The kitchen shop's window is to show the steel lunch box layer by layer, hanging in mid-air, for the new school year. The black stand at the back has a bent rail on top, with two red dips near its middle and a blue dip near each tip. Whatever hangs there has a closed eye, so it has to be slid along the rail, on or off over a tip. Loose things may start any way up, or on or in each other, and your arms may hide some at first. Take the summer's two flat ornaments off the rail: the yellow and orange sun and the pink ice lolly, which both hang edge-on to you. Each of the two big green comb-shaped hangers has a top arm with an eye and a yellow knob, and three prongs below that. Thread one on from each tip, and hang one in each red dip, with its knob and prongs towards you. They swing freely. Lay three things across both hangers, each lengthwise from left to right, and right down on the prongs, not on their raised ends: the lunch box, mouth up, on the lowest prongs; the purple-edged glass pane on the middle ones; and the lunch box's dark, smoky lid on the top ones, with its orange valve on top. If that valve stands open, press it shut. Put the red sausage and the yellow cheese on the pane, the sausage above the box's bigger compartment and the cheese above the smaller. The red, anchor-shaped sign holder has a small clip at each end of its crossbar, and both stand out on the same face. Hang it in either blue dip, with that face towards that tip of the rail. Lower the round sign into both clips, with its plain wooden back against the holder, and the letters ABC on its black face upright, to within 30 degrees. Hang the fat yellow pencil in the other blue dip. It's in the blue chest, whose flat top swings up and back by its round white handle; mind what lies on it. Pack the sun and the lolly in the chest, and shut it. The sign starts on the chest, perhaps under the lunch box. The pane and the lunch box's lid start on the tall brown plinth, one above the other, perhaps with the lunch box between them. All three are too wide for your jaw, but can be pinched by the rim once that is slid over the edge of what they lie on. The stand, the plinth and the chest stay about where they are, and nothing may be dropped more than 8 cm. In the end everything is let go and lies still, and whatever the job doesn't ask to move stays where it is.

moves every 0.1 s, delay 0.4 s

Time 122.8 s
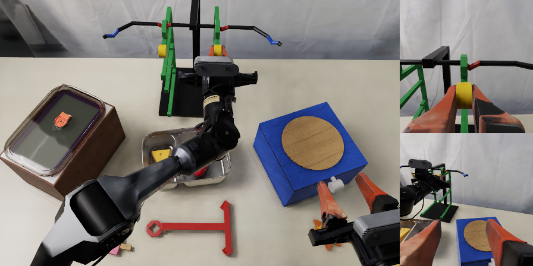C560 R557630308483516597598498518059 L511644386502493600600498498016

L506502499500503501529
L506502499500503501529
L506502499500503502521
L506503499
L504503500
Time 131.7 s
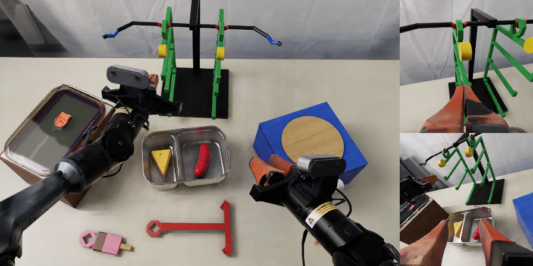C560 R527644324453535581583549527041 L473650369527528592596495473000

R466504505495496512500 L459509499488502499500
R475503503497497509500 L469506500492501499500
R473503502497497509500 L470505500492501500500
R469503502497496509500 L467503499491501500500
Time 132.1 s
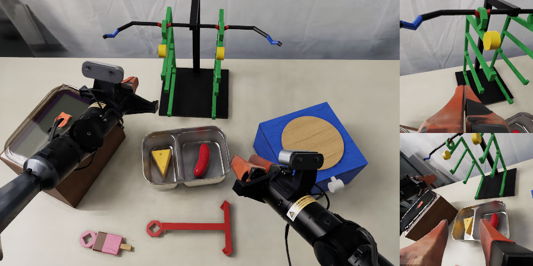C560 R519647325448536578578557525041 L463652369528536589596493472000

R464505503495496510500 L460504499489500499500
R474502502496497508500 L470501500493500500500
R473502501497497508500 L470502499492500501500
R469504501497496509500 L466504498490500502500
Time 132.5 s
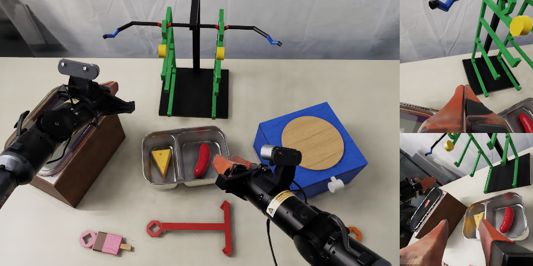C560 R510651327443537574572566523041 L452655368530546584595489472000

R464506502496496511500 L459507497487501502500
R473502501498496509500 L469507499490500501500
R472502501498496509500 L470511500489500502500
R468503501497496510500 L466514500488500504500
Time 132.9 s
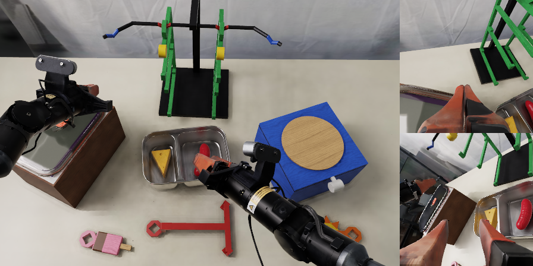C560 R501653328439536570565573519041 L441655366530555578595487473000

R463505501496496511500 L459516499486501505500
R461506501496495512500 L454516498486500507500
R461505502496495513500 L454515498485500507500
R461505501496495513500 L455514499486500508500
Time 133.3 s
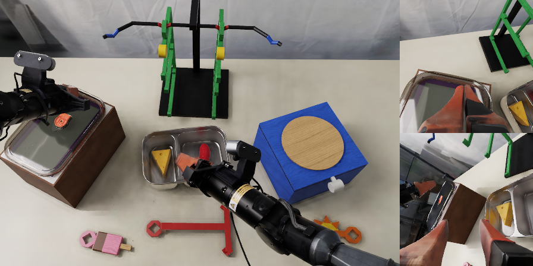C560 R492656329434534567558580517041 L430656364529564571595487473000

R462505501496495513500 L455514499486500508500
R463505501496494513500 L455514498486500509500
R464505501496494514500 L454513498486499509500
R475501499497495510500 L468510499491499506500
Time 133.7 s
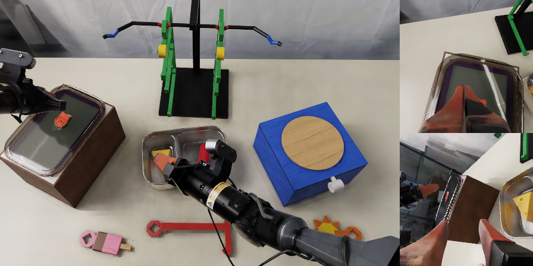C560 R480660331428530562547587513041 L415659363523577560596491474000

R472502499497495512500 L483507500495499502500
R466503501496494514500 L494505502
R470502500497494512500 L498504503
R471502498497494512500 L498504504
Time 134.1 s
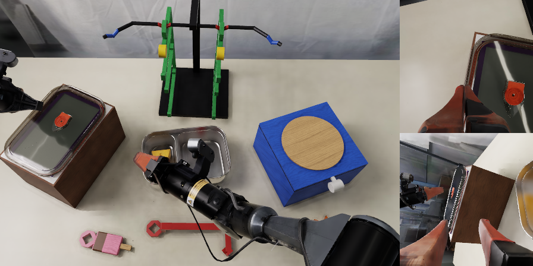C560 R469664333422524558535593508041 L401661362514587548597498475000

R473501498497494512500 L498504504
R473501498497494512500 L499503503
R480499497498494509500 L500502502
R483497496499495508500
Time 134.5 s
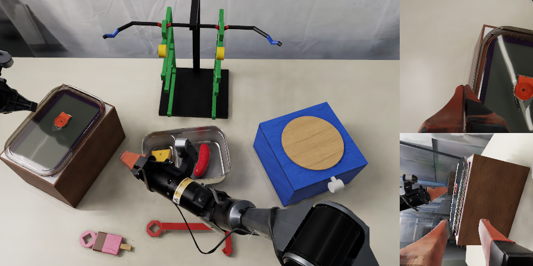C560 R460667335417517554522597504041 L399662361513588545597499475000

R485497496499495507500
R486496496499495507500
R487496495499495506500
R488496495499496506500
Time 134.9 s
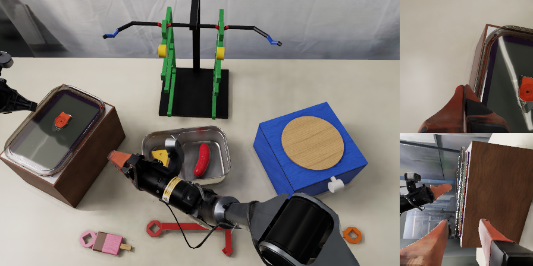C560 R454669336414511550513599501041 L398663362513588545597498476000

R488496495500496506500
R488497495500496506500
R490496495500496505500
R493495494500497503500
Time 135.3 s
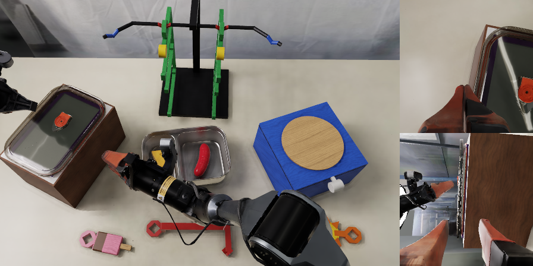C560 R450670336412507547507600498041 L398663362514588545597498476000

R495494494501498502500
R497494494
R497494494
R497494495
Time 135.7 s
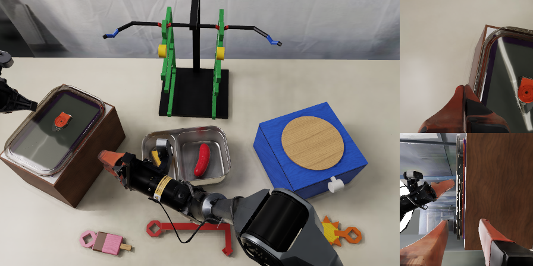C560 R448671337411504546503600497041 L398663362514588545597497476000

R498495495
R499496497
R499496498
R500497499
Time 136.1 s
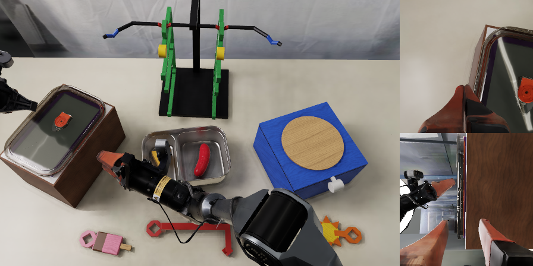C560 R447670336411503545502600497041 L398663362514588545597497476000

R500498499
R500498499
R500498499
R500498500
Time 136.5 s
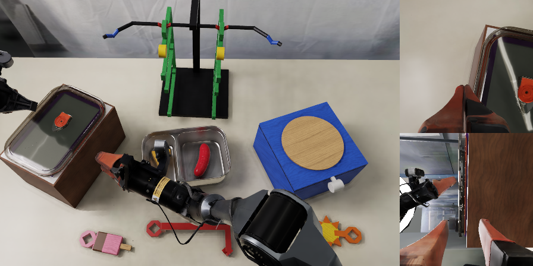C560 R447670335410502544501600498041 L398663362514588545597497476000

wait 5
L501512503
L503524506500501500500
L503527505
L503524502
L504514500
L504506500
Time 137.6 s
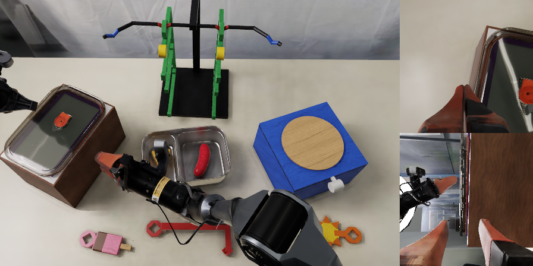C560 R447669335410502544501600498041 L398664363513588546597498476000

L509500496
L513497491500501501500
L517497489
L518495489
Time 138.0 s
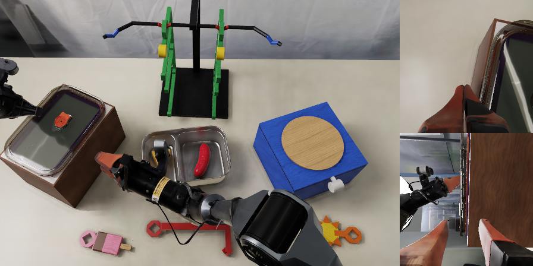C560 R447669335410502544501600498041 L397670364513588546597498477000

L514496491
L513498492
L511499492
L512500492
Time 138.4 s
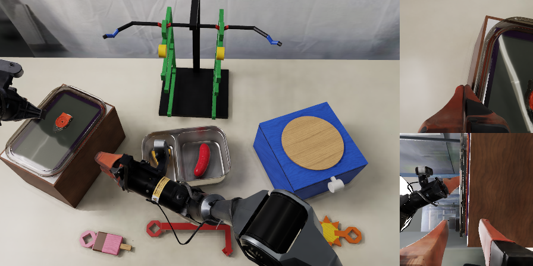C560 R447669335410502544501600498041 L401670362513588546597498476000

L512500491
L510500492
L507500494
L505499495
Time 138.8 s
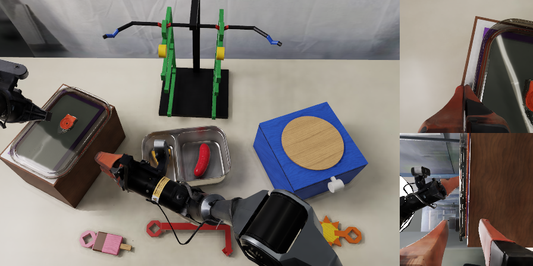C560 R447669335410502544501600498041 L404670361513588547597498476000

L503500496499500500500
L502501496
L502501496
L502501496
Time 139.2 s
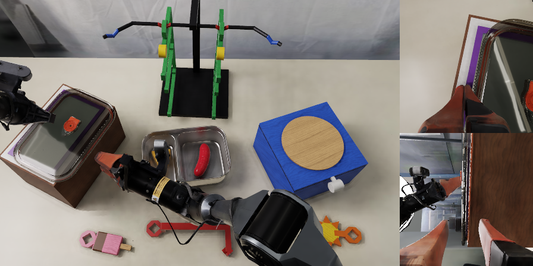C560 R447669335410502544501600498041 L406670360513588546597498476000

L502501496
L502501496
L502500496
L502499498
L501499498
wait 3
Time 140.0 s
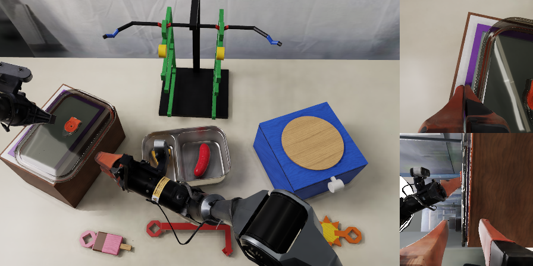C560 R447669335410502544501600498041 L406670359513588546597498476000

hold
R503500506499498500500 L495494501498500500500
R507500513499497500500 L490488503
R510500519 L493480494499500500514
R511501521500498501500 L496478485501499500509
R507503513 L505479475503498500521
R503505506 L512477471506497501516
R499506500 L515481471507496501509
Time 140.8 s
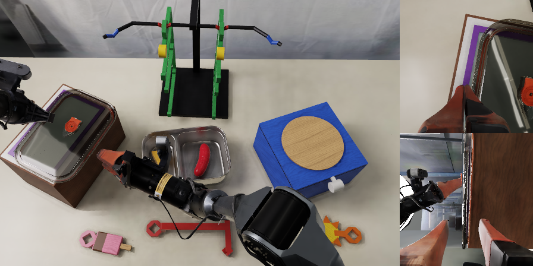C560 R448669337410502543501600498041 L406667358514588545597498475002

R497506498 L517481472510496502518
R497505497 L518480473513495503517
R497505496 L517479474514495503509
R497505496 L517478474517495502518
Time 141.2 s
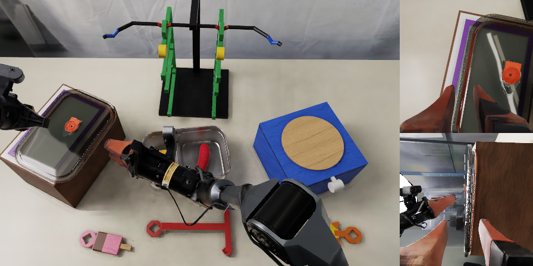C560 R451668342409501542501600499041 L409659348512587548597499477024

R497505496 L517478474519496502517
R497505497 L514481480517497501509
R498506497 L513480480518498500500
R498505498 L515479477521498500500
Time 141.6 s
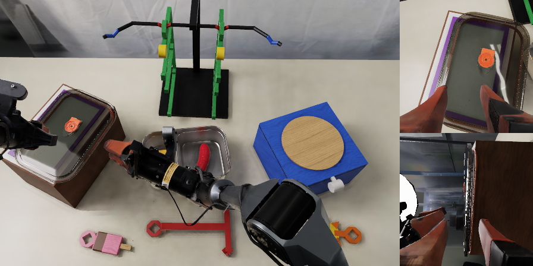C560 R451668342409501542501600499041 L416654339508581558598504481045

R499504500 L511483484516499500500
R500503501 L510482483518500498500
L512480480520501497500
L515477474523502495500
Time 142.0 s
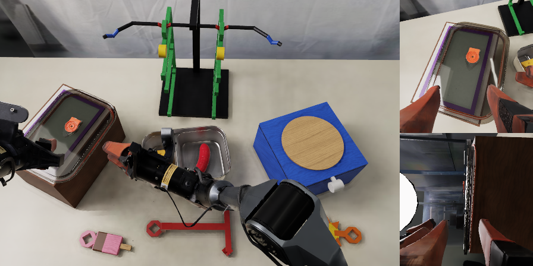C560 R450669341409501541501600499041 L423648328506567574598508484058

L516475472524503493500
L512476473522503493500
L509478477519503493500
L507480481517503494500
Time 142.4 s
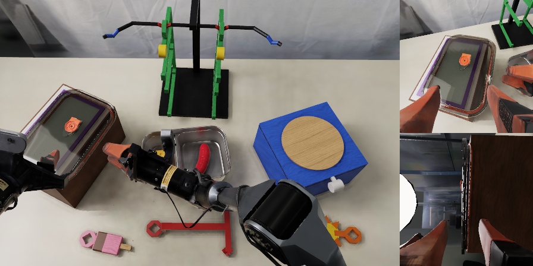C560 R450670341409501541501600498041 L427644320509551585598509485058

L505486489511502495500
L503488491509502496500
L502489492508502496500
L502488492508502496500
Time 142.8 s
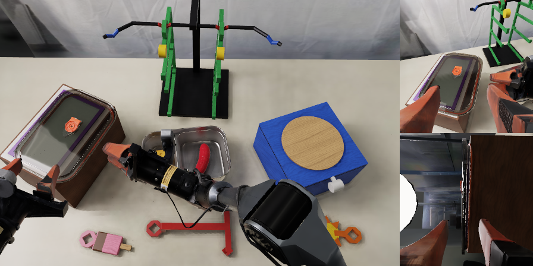C560 R450670341409501541501600498041 L430639311514532594598507483058

L501489493507502496500
L501490494507502496500
L500490495507501497500
L499490495506501497500
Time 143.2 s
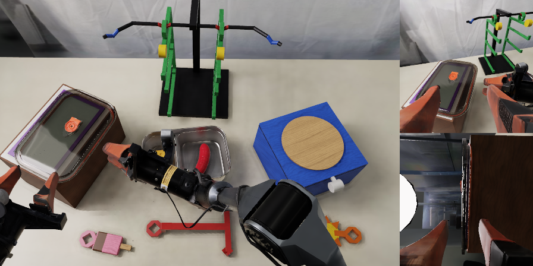C560 R450670341409501541501600498041 L432637307517524596598504482058

L499490495506501497500
L499492497505501498500
L499494500504500499500
L499494502
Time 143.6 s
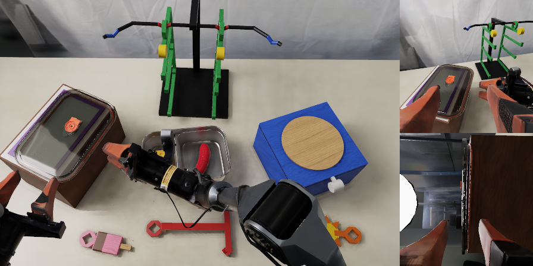C560 R450669341409501541500600498041 L433636305519518597598502480058

L499495502
L500495502
L500495502
L500495502
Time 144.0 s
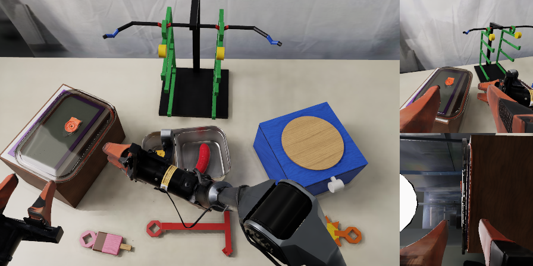C560 R450669341409501541500600498041 L432635303520514597598501480058

L500497501
hold
hold
hold
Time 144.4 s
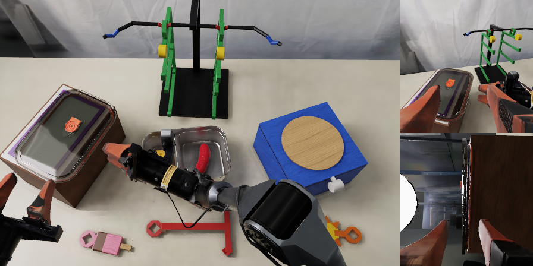C560 R450669341409501541500600498041 L432634304520512597598501480058

hold
hold
R491501503500498498500
R483502506499496498500
